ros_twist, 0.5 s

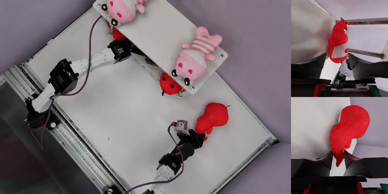R 513 -298 46, 86 6 -51, 50 -38 78, 38. L 600 64 137, 55 -76 -35, 8 -37 93, 83. Camera 394 -41 1191, 4 5 -100, 75 -66 0

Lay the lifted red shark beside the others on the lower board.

right_twist: {linear: {x: -0.039, y: 0.026, z: 0.087}, angular: {x: 0.14, y: 0.14, z: 0.07}}
right_gripper: {position: 0.000}
left_twist: {linear: {x: -0.108, y: 0.008, z: 0.000}, angular: {x: 0.15, y: -0.44, z: -0.20}}
left_gripper: {position: 0.084}
